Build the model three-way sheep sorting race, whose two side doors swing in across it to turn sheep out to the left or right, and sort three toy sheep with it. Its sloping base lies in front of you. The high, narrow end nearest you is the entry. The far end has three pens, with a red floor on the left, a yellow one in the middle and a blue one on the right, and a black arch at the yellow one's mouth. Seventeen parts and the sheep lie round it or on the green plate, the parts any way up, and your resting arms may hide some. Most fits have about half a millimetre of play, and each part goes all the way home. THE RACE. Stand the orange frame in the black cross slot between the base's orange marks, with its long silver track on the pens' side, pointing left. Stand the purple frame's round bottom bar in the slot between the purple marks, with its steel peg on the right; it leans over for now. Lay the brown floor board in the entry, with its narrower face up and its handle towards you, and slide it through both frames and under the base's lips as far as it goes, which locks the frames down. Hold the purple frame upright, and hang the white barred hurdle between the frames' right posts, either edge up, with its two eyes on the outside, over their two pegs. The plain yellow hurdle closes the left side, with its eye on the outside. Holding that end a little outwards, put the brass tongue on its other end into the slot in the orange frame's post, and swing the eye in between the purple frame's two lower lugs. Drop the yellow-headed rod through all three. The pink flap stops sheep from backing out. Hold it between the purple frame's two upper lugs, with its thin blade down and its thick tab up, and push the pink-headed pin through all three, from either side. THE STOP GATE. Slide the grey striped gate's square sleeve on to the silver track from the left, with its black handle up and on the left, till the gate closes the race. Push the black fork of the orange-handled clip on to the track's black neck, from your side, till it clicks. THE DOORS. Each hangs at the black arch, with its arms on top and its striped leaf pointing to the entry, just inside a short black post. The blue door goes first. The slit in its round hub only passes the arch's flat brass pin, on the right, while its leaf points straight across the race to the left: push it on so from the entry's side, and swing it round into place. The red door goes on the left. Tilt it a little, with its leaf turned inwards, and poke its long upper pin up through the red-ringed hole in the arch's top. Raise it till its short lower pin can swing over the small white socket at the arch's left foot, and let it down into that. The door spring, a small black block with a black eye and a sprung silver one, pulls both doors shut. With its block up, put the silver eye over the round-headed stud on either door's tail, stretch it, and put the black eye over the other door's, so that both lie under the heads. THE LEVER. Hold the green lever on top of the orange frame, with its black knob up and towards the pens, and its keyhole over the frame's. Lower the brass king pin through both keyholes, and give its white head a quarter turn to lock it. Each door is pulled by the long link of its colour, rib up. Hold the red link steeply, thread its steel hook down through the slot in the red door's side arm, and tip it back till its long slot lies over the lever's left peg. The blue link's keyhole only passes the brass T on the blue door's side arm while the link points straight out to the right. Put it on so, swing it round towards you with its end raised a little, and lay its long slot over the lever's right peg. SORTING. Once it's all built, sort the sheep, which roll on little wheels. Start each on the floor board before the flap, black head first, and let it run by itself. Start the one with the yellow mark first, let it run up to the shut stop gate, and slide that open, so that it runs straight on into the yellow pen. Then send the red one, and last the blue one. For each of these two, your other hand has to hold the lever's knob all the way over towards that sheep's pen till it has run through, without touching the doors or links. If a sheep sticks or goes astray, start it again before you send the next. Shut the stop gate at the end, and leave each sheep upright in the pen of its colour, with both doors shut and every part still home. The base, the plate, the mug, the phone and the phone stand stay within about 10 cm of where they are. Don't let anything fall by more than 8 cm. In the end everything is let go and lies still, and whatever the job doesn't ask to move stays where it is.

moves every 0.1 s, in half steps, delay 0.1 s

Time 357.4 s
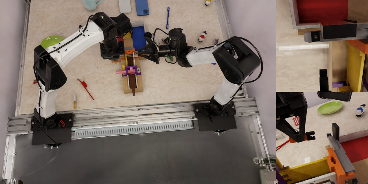C574 R500700357403524506513525596017 L474703349504600493599497510007

L490522521509500508494
L488524520509500508494
L486528520507500507494
L485526517507500507494
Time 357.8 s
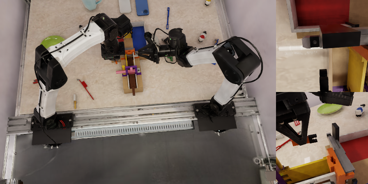C574 R500700357403525506513525596017 L474705349503600494599497510007

L487522516507500507494
L487518516507500507494
L487516516507500507494
L487514516509500508494
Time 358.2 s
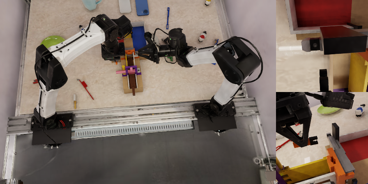C574 R500700357403525506513525596017 L474706349503600493599498510007

L487514516509500508494
L487512514507500505494
L492506511505500505494
L494502509
